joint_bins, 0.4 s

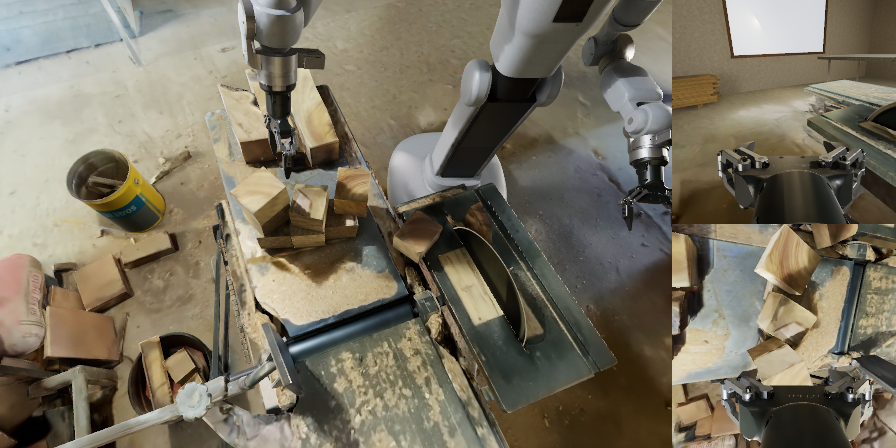R joints -140 0 114 78 -10 35 -75, 446 -669 256, 39 -6 -92, 86 39 34, 102. L joints 86 -77 -34 -117 -10 26 4, 539 227 113, 95 -12 -27, -13 -99 -3, 102. Camera 923 -545 918, -45 0 -89, 0 100 0

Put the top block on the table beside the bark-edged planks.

127 124 127 141 83 147 135 255 128 128 128 128 128 128 128 255
